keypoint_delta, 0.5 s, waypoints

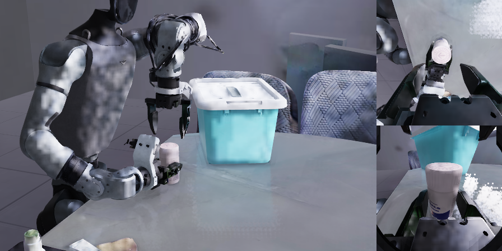R -43 409 1010, 55 5 83, 83 0 -55, 45. L -45 324 999, -1 100 0, 92 0 -38, 64. Camera 451, 0 30 96, 100 0 0

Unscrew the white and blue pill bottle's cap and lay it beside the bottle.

R500501498540504472464504521 L501501501505500500497500504
